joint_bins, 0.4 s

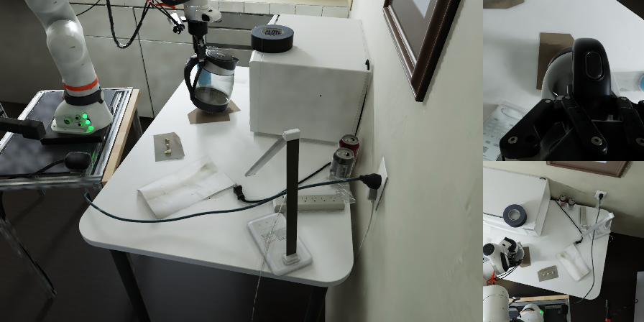R joints 18 -9 -2 -144 -3 133 6, 425 119 216, -3 -2 -100, -21 98 -2, 42. Camera 497 -1176 795, 5 76 -64, 100 -7 0

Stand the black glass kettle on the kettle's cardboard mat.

126 135 127 118 126 146 129 4
